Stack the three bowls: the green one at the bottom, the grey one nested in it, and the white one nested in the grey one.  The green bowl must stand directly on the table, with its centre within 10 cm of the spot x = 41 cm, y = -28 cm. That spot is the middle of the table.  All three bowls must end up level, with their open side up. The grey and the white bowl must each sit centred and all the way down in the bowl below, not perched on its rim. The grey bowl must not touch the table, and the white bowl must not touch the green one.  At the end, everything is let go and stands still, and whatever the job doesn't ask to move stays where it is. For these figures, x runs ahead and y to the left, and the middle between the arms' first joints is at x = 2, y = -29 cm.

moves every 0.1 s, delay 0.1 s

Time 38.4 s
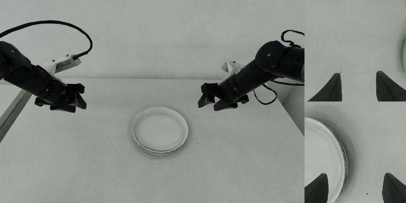C544 R543604352464589526593536507049 L448602349536589529593463498030

hold
hold
hold
hold
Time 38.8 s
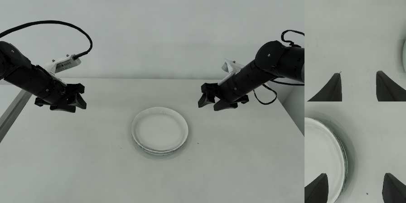C544 R543604352464589526593536507049 L448602349536589529593463498030

hold
hold
hold
hold
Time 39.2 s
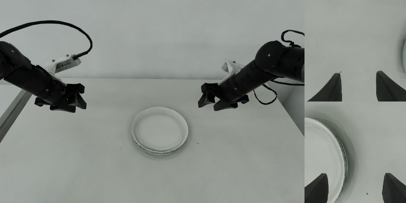C544 R543604352464589526593536507049 L448602349536589529593463498030

hold
hold
hold
hold
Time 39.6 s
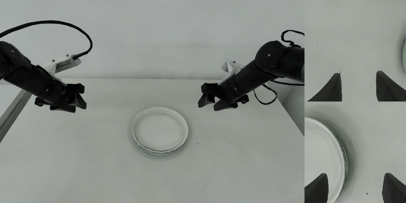C544 R543604352464589526593536507049 L448602349536589529593463498030

done
